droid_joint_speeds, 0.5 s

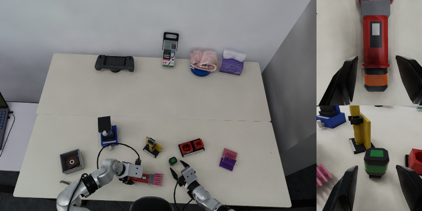R joints -23 -63 60 -10 50 -20 -10, 287 -90 53, 76 59 -26, 61 -79 -1, 49. L joints -54 64 -55 -18 -20 36 -56, 237 94 44, -4 -46 -89, -100 8 1, 49. Camera 26 -6 1099, 47 1 -88, 4 -100 1

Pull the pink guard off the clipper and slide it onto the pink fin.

[0.00, 0.00, 0.00, 0.00, 0.00, 0.00, 0.00, 0.39, 0.02, -0.10, -0.04, 0.08, 0.04, -0.05, 0.04, 0.39]
